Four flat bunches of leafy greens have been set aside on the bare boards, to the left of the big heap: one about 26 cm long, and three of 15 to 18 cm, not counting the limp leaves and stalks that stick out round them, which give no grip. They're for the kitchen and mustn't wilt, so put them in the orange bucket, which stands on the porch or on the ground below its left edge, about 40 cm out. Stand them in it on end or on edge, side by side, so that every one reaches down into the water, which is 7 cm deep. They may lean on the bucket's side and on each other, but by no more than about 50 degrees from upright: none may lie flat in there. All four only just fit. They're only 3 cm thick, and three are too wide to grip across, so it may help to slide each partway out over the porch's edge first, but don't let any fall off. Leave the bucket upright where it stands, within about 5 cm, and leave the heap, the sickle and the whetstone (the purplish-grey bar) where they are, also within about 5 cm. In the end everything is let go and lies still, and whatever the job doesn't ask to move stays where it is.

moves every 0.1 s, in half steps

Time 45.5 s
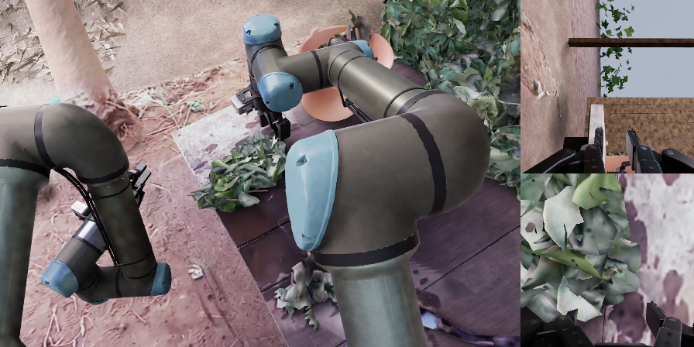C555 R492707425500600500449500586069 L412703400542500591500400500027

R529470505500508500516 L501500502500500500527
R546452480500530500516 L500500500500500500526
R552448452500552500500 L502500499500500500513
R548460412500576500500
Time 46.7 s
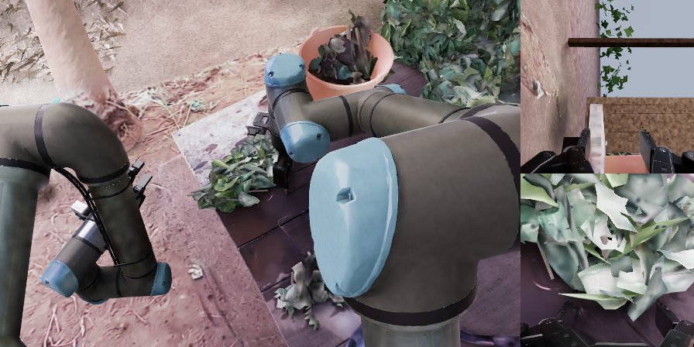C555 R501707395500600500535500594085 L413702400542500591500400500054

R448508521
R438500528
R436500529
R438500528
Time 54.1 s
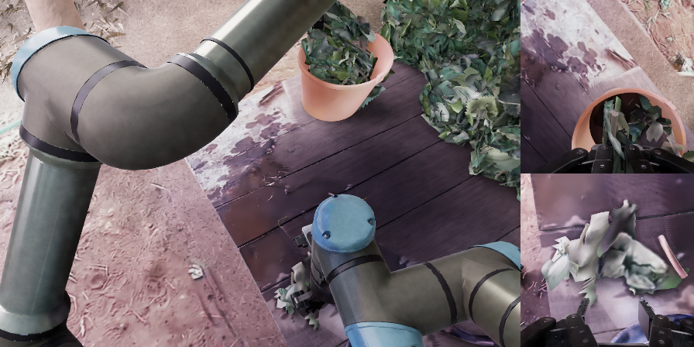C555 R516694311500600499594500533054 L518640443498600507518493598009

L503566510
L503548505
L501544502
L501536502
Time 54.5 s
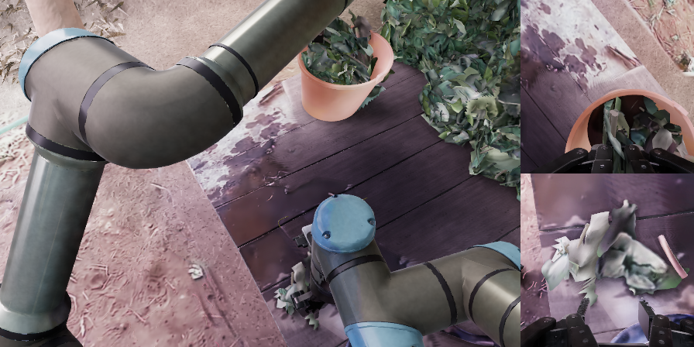C555 R516694311500600499594500533054 L519649444497600506518494598009

L498534501
L498520501
L500512500
hold
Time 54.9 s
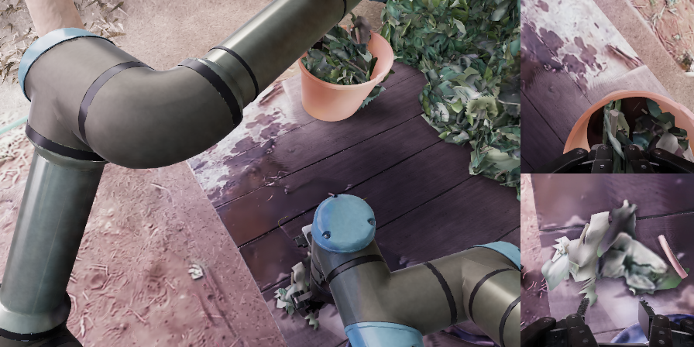C555 R516694311500600499594500533054 L519652444497600506518494598009

hold
hold
hold
L502502504500500500528
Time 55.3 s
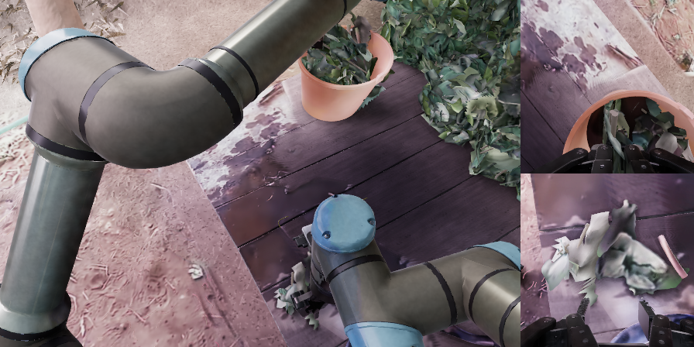C555 R516694311500600499594500533054 L519652444497600506518494598009

L503500510502500499528
L503500525508500498528
L505500538513500498516
R500498500 L508498552519500497500
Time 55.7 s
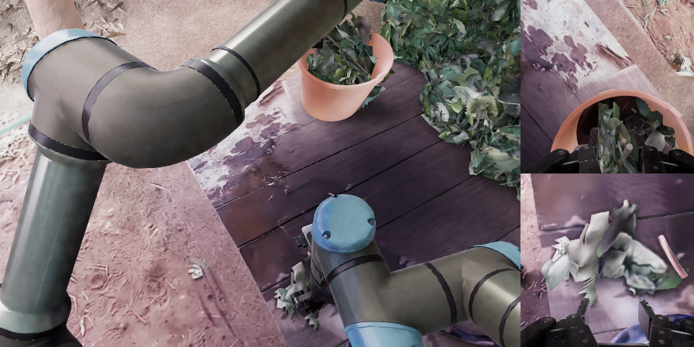C555 R516694311500600500594500533054 L520652448498599512518489598036

L510496555519500497500
L510490555520500495500
L508490552518500496500
L505468529514500497500
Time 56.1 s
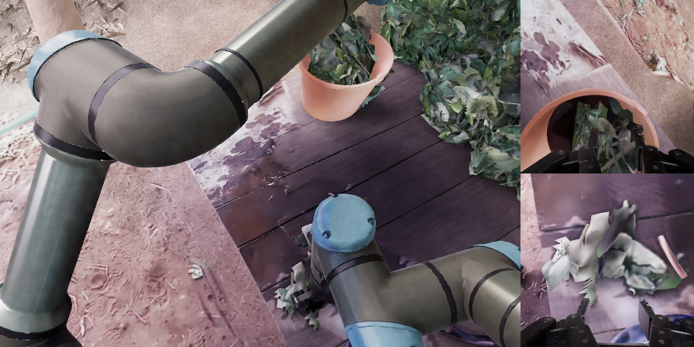C555 R516694311500600500594500533054 L521650458501597523518477596036

L501452506511500499500
R502522499 L496434482522500496500
R503544501 L494430474538500492500
R503564505500498500500 L464442458544504489500
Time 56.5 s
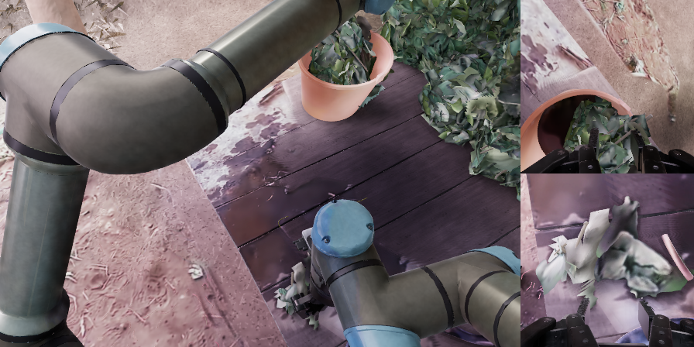C555 R516698311500600500594500534054 L520640455504592539517461591036

R504564509 L436452451541506489500
R496546524 L394480439537508489500
R489524537500498500500 L374498435539508488500
R476506554 L361520431537508489500
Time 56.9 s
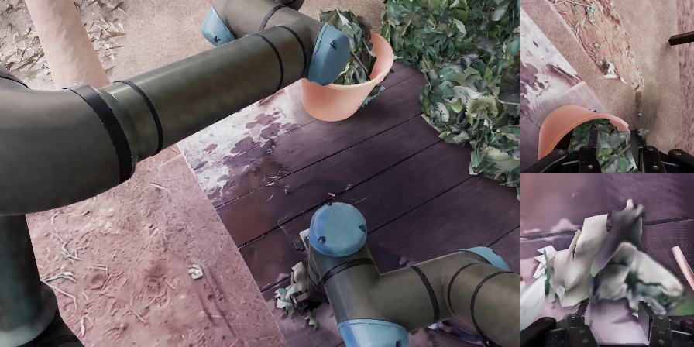C555 R515705316500600499594500535054 L502638445513579560517439577036

R469502560502496499500 L361526431536508487500
R458502572502496499500 L364536433534506488500
R451502578500494500500 L368540436532508489500
R447502582 L371548437533508490500
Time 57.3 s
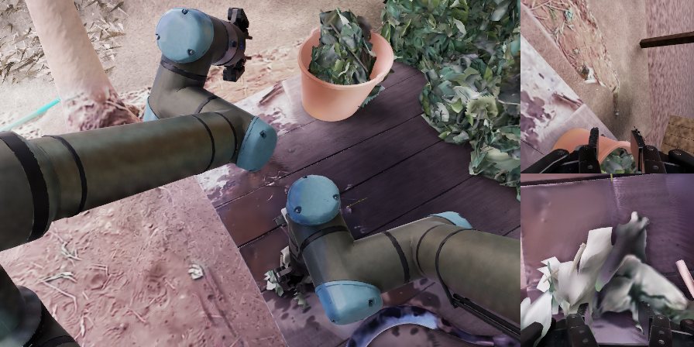C555 R508706329500600500593500538054 L477645433522563574515423562036

R446500580500494500500 L370550435533508490500
R446500580500494500500 L372560436532506489500
R445502578500494500500 L374566440530506489500
R443502579500494500500 L379572444529506490500
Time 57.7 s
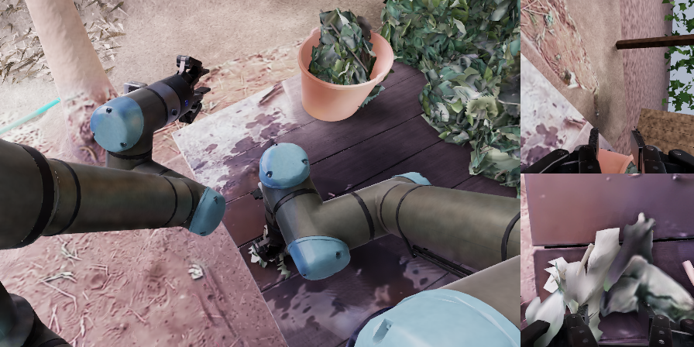C555 R498705344500600500591500541054 L454655421529545584512411544036

R441502578 L383572444529506490500
R442502578500494500500 L390576445529506490500
R442502578498494501500 L395580445527506491500
R442502576 L400586451527506491500
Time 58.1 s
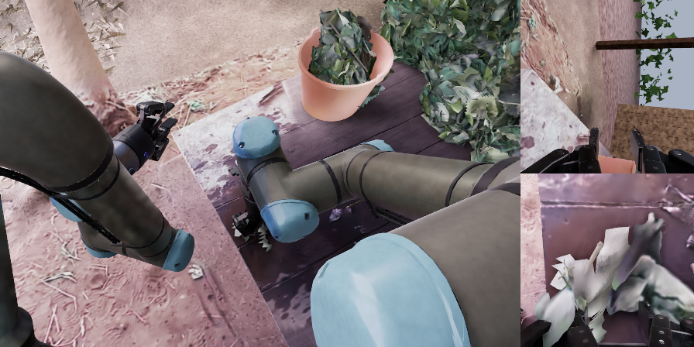C555 R487705358500600500590500544054 L434669411535527590507404526036

R440502577 L404592456527506491500
R439504575 L416600461525506492500
R437504576 L427602465523506493500
R435502572 L443610470521506494500
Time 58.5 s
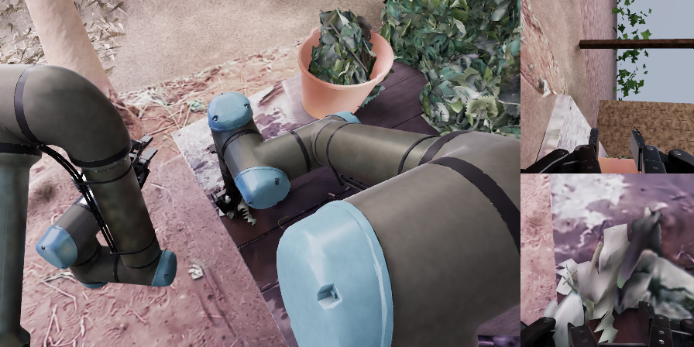C555 R475705372500600500589500545054 L419687405539511591503401510036

R437502571 L451616473521504494500
R442502564 L469596482515504495500
R448504557 L479570488512502496500
R459504543 L493532495505502497500
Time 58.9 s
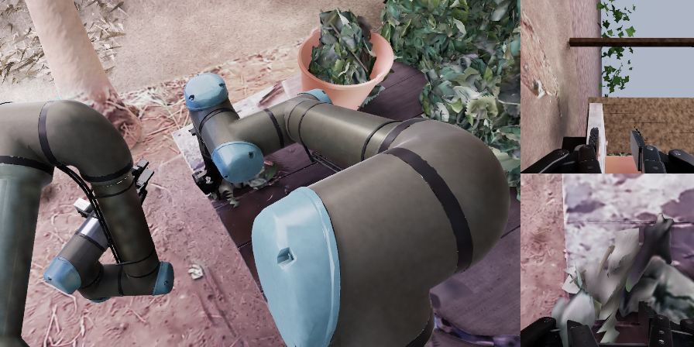C555 R465705384500600500589500545054 L414703401542501591500400501036

R468504534 L496514496
R484502517
R495502507
hold
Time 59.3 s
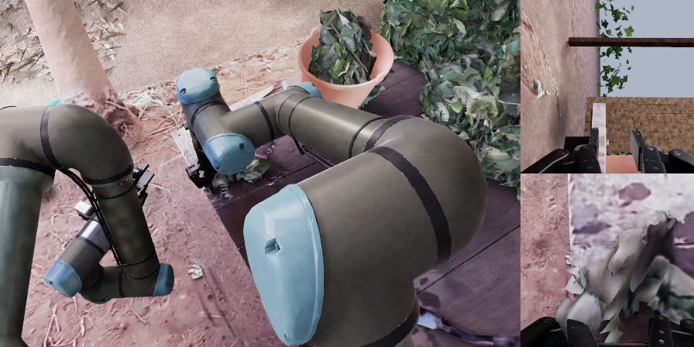C555 R462706387500600500589500545054 L414704401542500591500400500036

hold
R509486491500492500483
R516470483500486500483
R530448497500462500484
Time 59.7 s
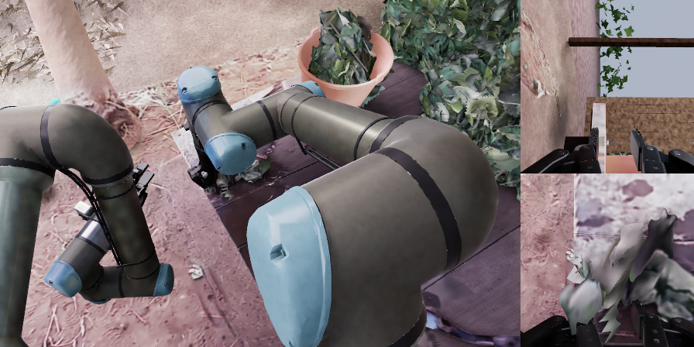C555 R464703385500600500586500551039 L414704401542500591500400500036

R536442514502444499500
R550456538502422499500
R556474546502414499500
R563492556500408500500
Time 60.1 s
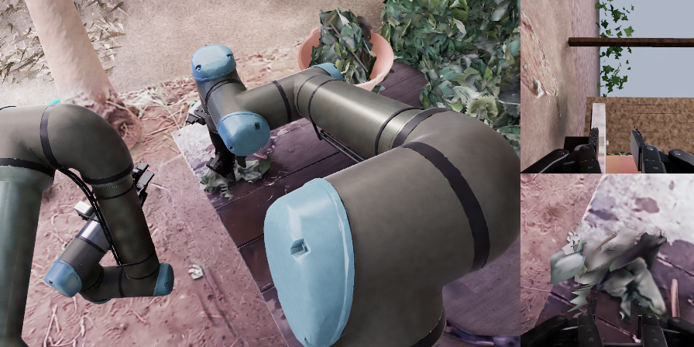C555 R472696391500600500553500585037 L414704401542500591500400500036

R563500556500408500500
R561506555500414500500
R557506552500418500500
R542520540500436500500
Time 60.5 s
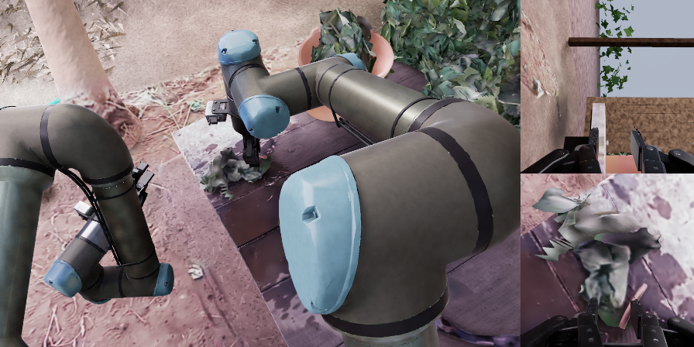C555 R483697400500600500502500600037 L414704401542500591500400500036

R528534531500450500500
R503546514500472500500
R487550506500484500500
R466530499
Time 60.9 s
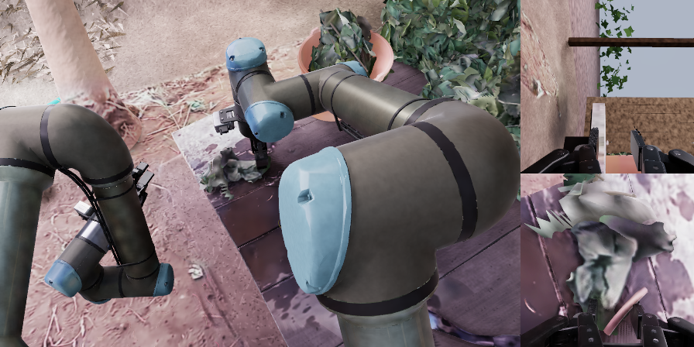C555 R483705403500600499483501599037 L414704401542500591500400500036

R453514494
R443498493
R441500489
R446500491
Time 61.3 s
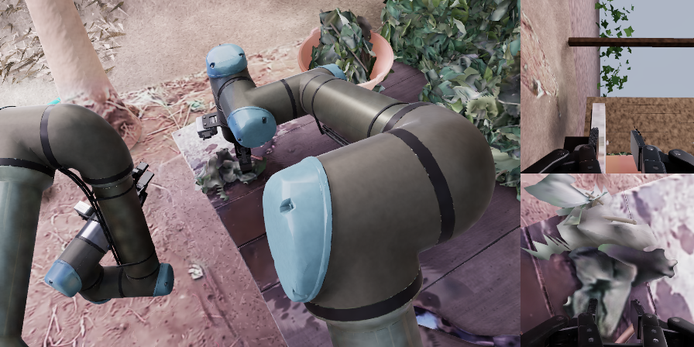C555 R474705401500600500483500599037 L414704401542500591500400500036

R456500493
R476500496
R488500499
hold
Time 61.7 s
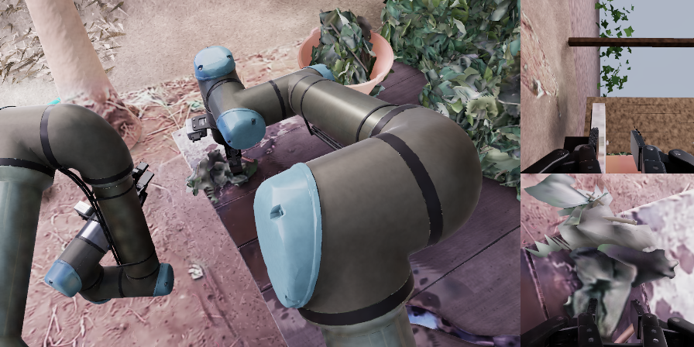C555 R469705400500600500483500599037 L414704401542500591500400500036

hold
hold
hold
R484500499500496500500 L500500500500500500517
R470500499500494500500 L500500500500500500517
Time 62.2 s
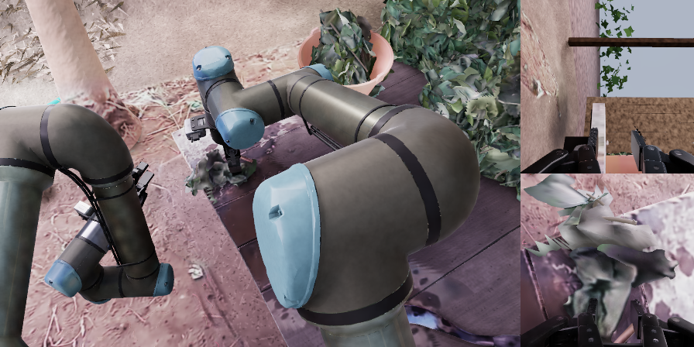C555 R468705400500600500482500598037 L414704401542500591500400500044

R462500499500492500500 L500500500500500500516
R466500499500492500500
R479500499500494500500
R493500499
